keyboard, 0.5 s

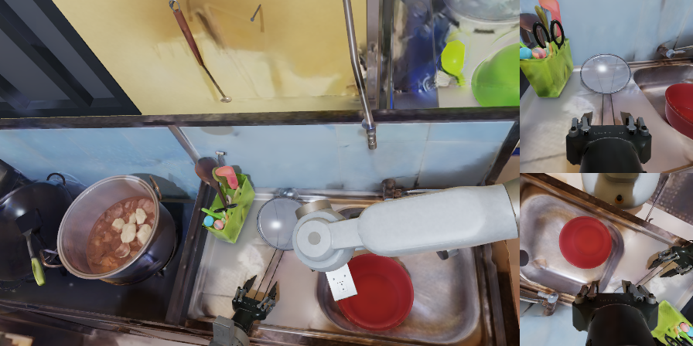R -48 857 266, -5 98 19, -97 -1 -23, 45. L -234 1024 277, 29 52 80, 94 0 -34, 60. Camera 1158, -20 84 51, 97 24 0

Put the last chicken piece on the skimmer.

L> a5 r86 s19
